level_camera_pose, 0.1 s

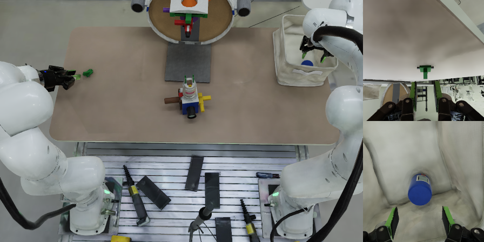R 525 1037 763, 0 100 -1, 96 0 -27, 69. L -477 1116 737, 56 62 54, -69 0 72, 29. Camera 1165, -1 91 42, 100 1 0
R631759441500600499596500473069 L381779434556562554431500572029

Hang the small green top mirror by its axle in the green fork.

R631759441500600499596500473070 L382780435556562554431500572028
